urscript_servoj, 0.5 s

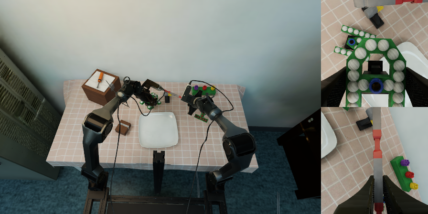R joints 18 91 -61 -10 27 -43, 400 -185 167, 61 12 -78, 75 -40 53, 12. L joints -23 110 -93 -16 52 18, 414 53 154, 29 -32 -90, -60 -80 9, 79. Camera -190 -1 1019, 54 -1 -84, 1 -100 2
servoj([0.3071, 1.5839, -1.0675, -0.1811, 0.4664, -0.7582]) # right
rq_move(225) # right
servoj([-0.4085, 1.9247, -1.6189, -0.2862, 0.9161, 0.3107]) # left
rq_move(54) # left

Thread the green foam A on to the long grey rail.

rq_move(255) # right
servoj([-0.1970, 2.1067, -1.8516, -0.8647, 0.7954, 0.9699]) # left
rq_move(60) # left
